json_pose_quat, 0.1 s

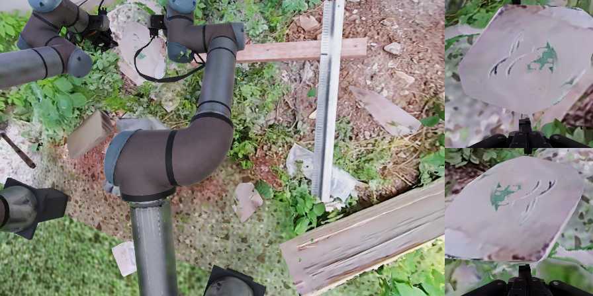R 722 139 -31, -13 43 -89, 93 37 4, 0. L 651 331 6, 4 -8 -100, -96 -27 -2, 0. Camera 405 -364 955, 1 18 -98, 33 -93 -17
{"right": {"position": [0.722, 0.139, -0.031], "rotation": [0.180, -0.543, -0.807, -0.147], "gripper": 0.000}, "left": {"position": [0.651, 0.331, 0.006], "rotation": [0.020, 0.796, -0.604, 0.042], "gripper": 0.000}}

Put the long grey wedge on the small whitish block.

{"right": {"position": [0.720, 0.146, -0.038], "rotation": [0.177, -0.543, -0.807, -0.148]}, "left": {"position": [0.653, 0.323, -0.005], "rotation": [0.021, 0.795, -0.605, 0.043]}}
